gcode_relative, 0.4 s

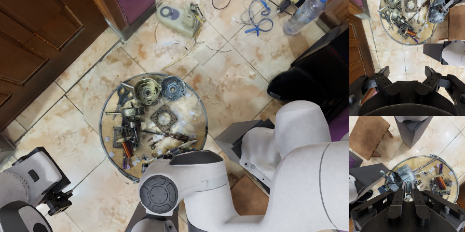R 170 35 169, 1 -1 -100, 72 70 0, 12. L 328 240 322, -2 -1 -100, -100 1 2, 85. Camera 237 -54 982, 4 -3 -100, -64 -77 0

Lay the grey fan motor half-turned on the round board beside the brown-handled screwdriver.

T1 G91 G1 X-0.4 Y4.1 Z-19.9 A0.2 B0.0 C3.1 S0.1
